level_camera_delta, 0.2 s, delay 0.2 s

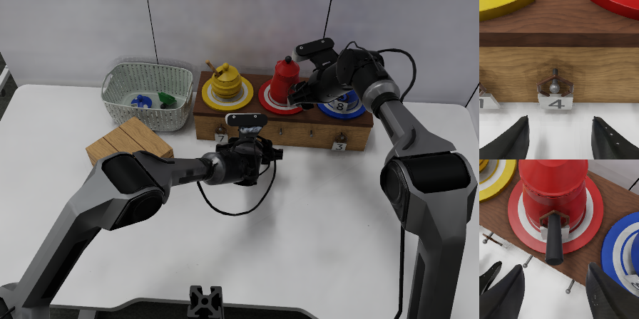R 145 705 710, -25 82 52, 90 0 43, 45. L 27 841 685, 8 65 76, 99 -1 -10, 44. Camera 891, 0 79 61, 100 0 0

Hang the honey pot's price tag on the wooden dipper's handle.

R500500500500500500501 L496511521501500501501
